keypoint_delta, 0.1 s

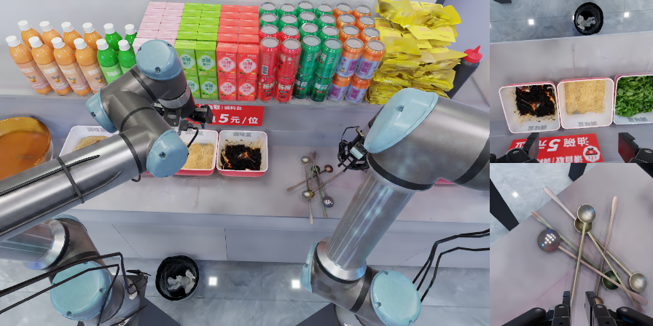R 393 932 616, -24 97 -2, -70 -15 70, 20. L -144 648 565, 2 94 33, -99 -2 10, 87. Camera 1052, 2 83 56, 100 -3 0

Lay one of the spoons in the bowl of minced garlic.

R501521515494495485503501483 L500500500
